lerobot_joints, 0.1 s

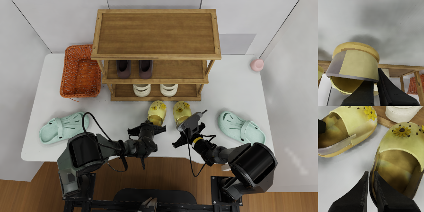R joints 40 96 -13 4 -36 2, 244 -110 73, 56 46 -69, 60 -80 -4, 8. L joints -68 113 -50 73 42 46, 265 40 69, 67 4 -74, -10 99 -4, 5. Camera -25 -31 1021, 37 2 -93, 4 -100 -1
{"right_j1.pos": 39.8, "right_j2.pos": 96.2, "right_j3.pos": -12.7, "right_j4.pos": 3.6, "right_j5.pos": -35.9, "right_j6.pos": 1.7, "right_grip.pos": 8, "left_j1.pos": -68.0, "left_j2.pos": 112.5, "left_j3.pos": -49.5, "left_j4.pos": 72.9, "left_j5.pos": 41.8, "left_j6.pos": 46.1, "left_grip.pos": 5}

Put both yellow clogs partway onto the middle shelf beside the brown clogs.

{"right_j1.pos": 39.6, "right_j2.pos": 96.1, "right_j3.pos": -12.6, "right_j4.pos": 3.2, "right_j5.pos": -36.6, "right_j6.pos": 1.9, "right_grip.pos": 0, "left_j1.pos": -68.1, "left_j2.pos": 112.5, "left_j3.pos": -49.5, "left_j4.pos": 72.9, "left_j5.pos": 41.8, "left_j6.pos": 46.0, "left_grip.pos": 0}
